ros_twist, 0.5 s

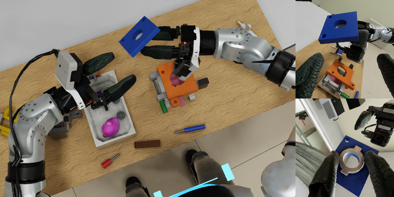R 362 -34 272, 40 92 1, -85 36 39, 35. L 330 37 274, 21 -97 -11, -87 -24 43, 73. Camera 85 78 951, 24 -10 -97, -38 -92 0

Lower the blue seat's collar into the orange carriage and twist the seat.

right_twist: {linear: {x: -0.034, y: 0.013, z: -0.031}, angular: {x: -0.13, y: -0.21, z: 0.23}}
right_gripper: {position: 0.000}
left_twist: {linear: {x: 0.000, y: 0.000, z: 0.000}, angular: {x: 0.00, y: 0.00, z: 0.00}}
left_gripper: {position: 0.074}
